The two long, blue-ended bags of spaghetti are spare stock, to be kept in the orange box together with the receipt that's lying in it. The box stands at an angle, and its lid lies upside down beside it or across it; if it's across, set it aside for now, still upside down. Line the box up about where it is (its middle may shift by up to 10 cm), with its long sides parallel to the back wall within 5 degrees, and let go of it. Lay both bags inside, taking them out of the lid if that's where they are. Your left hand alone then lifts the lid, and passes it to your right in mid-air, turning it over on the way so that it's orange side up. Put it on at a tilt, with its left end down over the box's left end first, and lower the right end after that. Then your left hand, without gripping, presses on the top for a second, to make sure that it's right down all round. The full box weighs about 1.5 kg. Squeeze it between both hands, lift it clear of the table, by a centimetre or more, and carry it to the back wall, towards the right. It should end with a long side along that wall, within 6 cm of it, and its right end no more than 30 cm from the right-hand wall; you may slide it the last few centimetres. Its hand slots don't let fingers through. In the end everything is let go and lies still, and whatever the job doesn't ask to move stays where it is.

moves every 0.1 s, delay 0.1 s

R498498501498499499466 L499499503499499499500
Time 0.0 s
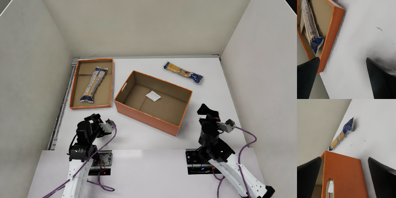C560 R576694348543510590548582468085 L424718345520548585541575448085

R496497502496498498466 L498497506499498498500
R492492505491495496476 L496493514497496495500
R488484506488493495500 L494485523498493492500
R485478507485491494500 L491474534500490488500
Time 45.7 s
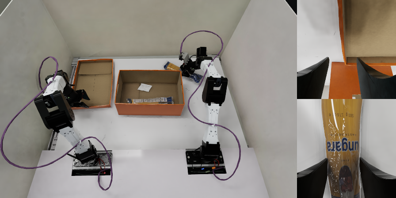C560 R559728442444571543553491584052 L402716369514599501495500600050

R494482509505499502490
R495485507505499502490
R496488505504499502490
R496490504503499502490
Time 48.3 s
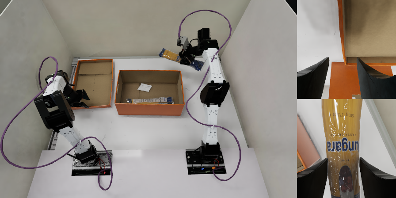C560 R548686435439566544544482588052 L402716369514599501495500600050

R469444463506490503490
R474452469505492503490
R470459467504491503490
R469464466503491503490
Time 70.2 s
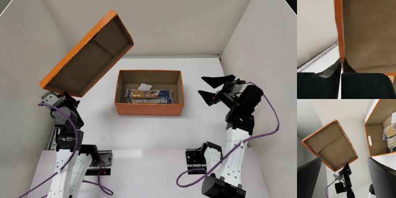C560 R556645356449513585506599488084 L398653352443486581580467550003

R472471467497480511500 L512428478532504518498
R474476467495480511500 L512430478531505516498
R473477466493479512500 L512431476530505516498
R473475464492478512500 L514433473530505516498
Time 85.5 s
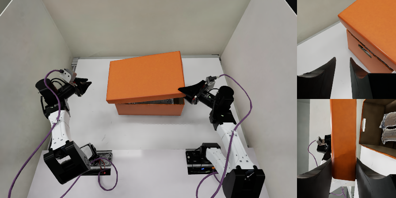C560 R534662359427506568517598509036 L420663377561511578578508438024

R503503503 L506505497491511500500
R503503503 L507506495490512499500
R504503503 L508505495492511499500
R504503503 L508503494494510499500
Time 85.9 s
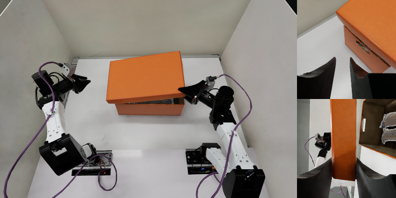C560 R534662359427506568517598509036 L419662379565520574575503433024

R503502503 L509504492495509498500
R503500502 L510503492497508498500
R503500502 L509502494500508498500
R503500502 L509502494501507498500
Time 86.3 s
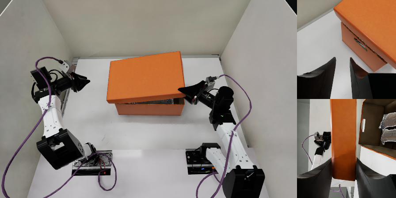C560 R534663359427506568517598509036 L419663378566524571573500432024

R503501502 L509501496502507498500
R503501502 L508500497502506498500
R502501502 L507499497503506498500
R502500501 L508498497503506498500
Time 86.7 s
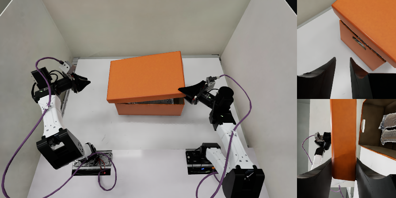C560 R535663360427506568517598510036 L420664377567525570573499431024

R502500501 L508498497503506498500
R502500501 L508498497503506498500
L508498497503506498500
L508498497503506498500
L507498498503505498500
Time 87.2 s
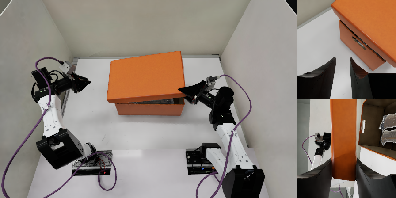C560 R535663360427505569517598510036 L420663377568524569572499430024

L505499498502504498500
L504501499501503499500
L502502500
L501503500
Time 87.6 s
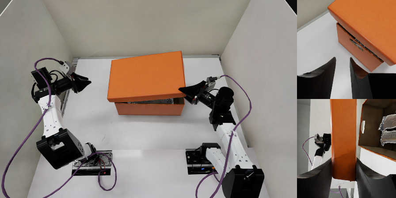C560 R535663360428505569516598510036 L421662377570522568570500428024

L501503500
L501502500
L501502500
L501502500
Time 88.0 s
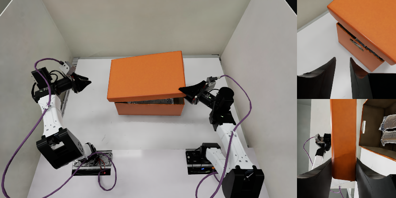C560 R535662360428505569516598510036 L421663377571522567569500428024

L501502500
L501502500
L501502500
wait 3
R500506500501499499490
R499511499
R499521498502499498490
R499527498503498498490
R499529499505498498490
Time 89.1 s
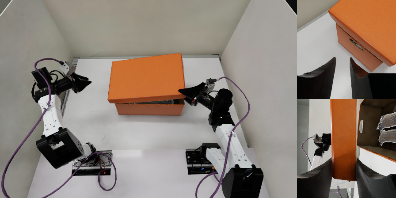C560 R535669359428506569516598508036 L421663377571521567569500428024

R499526500507498497490
R498516507507498497490
R498506512507498497490
R498499517507498498490
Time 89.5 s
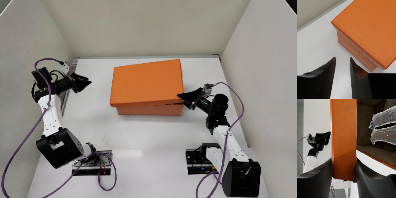C560 R535677361428507569517598508036 L421663377571521567569500428024

R499496519506498498490
R498495516503499498490
R497492513500499498490
R498490507498500497490
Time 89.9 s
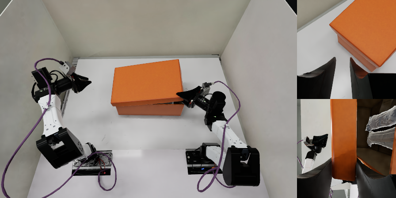C560 R535680365428509569517598505036 L421663377571521567569500428024

R500494502495501497490
R504500497494501497490
R508501493496501497490
R512501492498500497490
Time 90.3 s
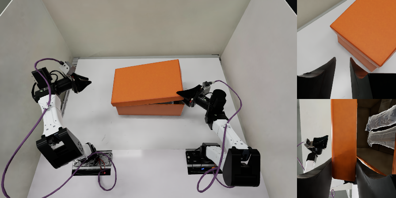C560 R536679365429512570518598501036 L421663377571522567569499428024

R515503493498500498490
R512510494497499500490
R508516495496498501490
R505516496497498501490
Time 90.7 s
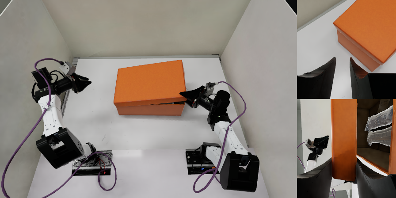C560 R540679363430511570517599501036 L421663377571522567569499428024

R505517497496499502490
R504518498496499502490
R503518497496499502490
R503519498496499502490
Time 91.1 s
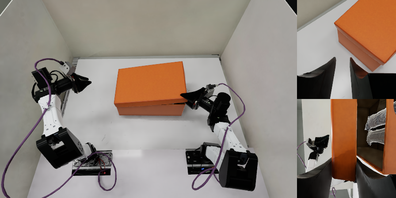C560 R541682363429510570514599501036 L421663377571522567569499428024

R503516498496500501490
R502516498495500501490
R502517497495500502490
R502516498495500501490
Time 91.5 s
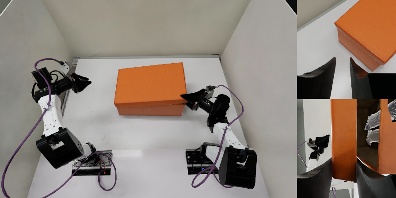C560 R541683362429508570513599501036 L421663377571522567569499428024

R502515498495499501490
R502512499495499500490
R502512499495499500490
R501512498495500500490
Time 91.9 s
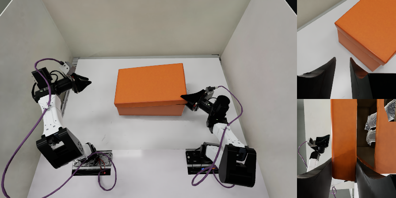C560 R541684362429508570512599501036 L421663377571522567569499428024

R501512498495500500490
R501512498495500500490
R501511498495500500490
R501511499495500500490
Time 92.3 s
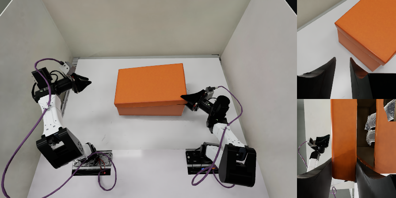C560 R541685362429507570511599501036 L421663377571522567569499428024

R501511499495500500490
R501511499495500500490
R501511499495500499490
R501511499495500499490
R501511499495500500490
R501511499495500500490
R501511499495500500490
R501511499495500499490
R501511499495500499490
R501510499495500499490
R501510499495500499490
R501510499495500499490
R501510499495500500490
R501510499495500499490
R501510499495500499490
R501510499495500500514
R501510499495500500510
R501510499495500499510
R499508498497499499500
R498505498
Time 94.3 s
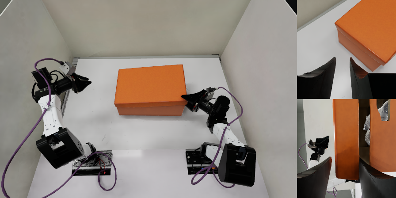C560 R542686362430510570511599497046 L421663377571522567569499428024

R498503498
R501504496
R503504493
R508504488
R509504483498497499500
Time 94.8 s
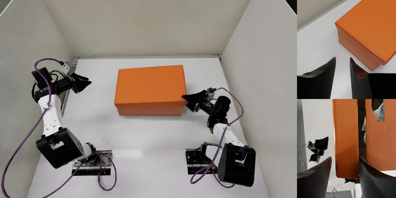C560 R544687362431510572511599496046 L421663377571522567569499428024

R509504480498496498500
R506507480497495498500
R502510481496494498500
R500511483496494498500
